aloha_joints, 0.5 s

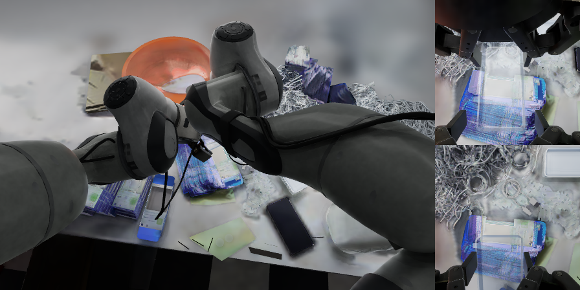R joints 33 25 -1 -97 2 121 87, 562 54 197, -1 0 -100, -82 -57 1, 62. L joints -45 -2 27 -142 -32 156 65, 519 117 192, 24 -34 -91, -82 -57 0, 88. Camera 152 30 898, 46 6 -89, 12 -99 0
[-0.788, -0.036, 0.478, -2.472, -0.567, 2.715, 1.138, 1.00, 0.584, 0.430, -0.019, -1.690, 0.029, 2.116, 1.511, 0.71]

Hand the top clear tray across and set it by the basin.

[-0.792, -0.031, 0.476, -2.472, -0.572, 2.721, 1.139, 1.00, 0.584, 0.428, -0.019, -1.693, 0.023, 2.117, 1.511, 0.71]
